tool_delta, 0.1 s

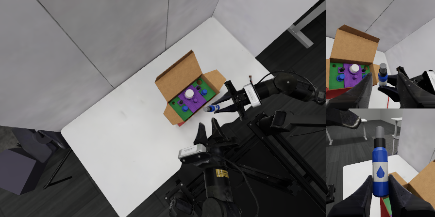R 192 565 116, -92 20 -33, -33 2 94, 22. L 136 482 46, 2 38 93, 69 -67 26, 36. Camera 948, 1 98 20, 100 -1 0

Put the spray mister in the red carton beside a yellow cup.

R501499499500500500478 L498499519501501500501
